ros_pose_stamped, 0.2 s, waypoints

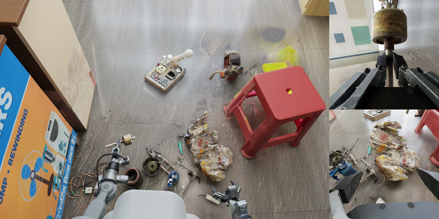R 296 -325 233, 78 24 -58, 28 -96 -1, 101. L 495 234 228, 97 -3 -24, -24 6 -97, 12. Camera 20 -23 1560, 46 1 -89, 5 -100 2
right_pose: {position: {x: 0.2960, y: -0.3251, z: 0.2333}, orientation: {x: -0.881, y: -0.125, z: -0.451, w: 0.071}}
right_gripper: {position: 0.1014}
left_pose: {position: {x: 0.4946, y: 0.2344, z: 0.2278}, orientation: {x: -0.531, y: 0.581, z: -0.431, w: 0.441}}
left_gripper: {position: 0.0124}

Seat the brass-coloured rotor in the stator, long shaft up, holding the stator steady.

left_pose: {position: {x: 0.4753, y: 0.1926, z: 0.2299}, orientation: {x: -0.452, y: 0.660, z: -0.413, w: 0.435}}
left_gripper: {position: 0.0000}
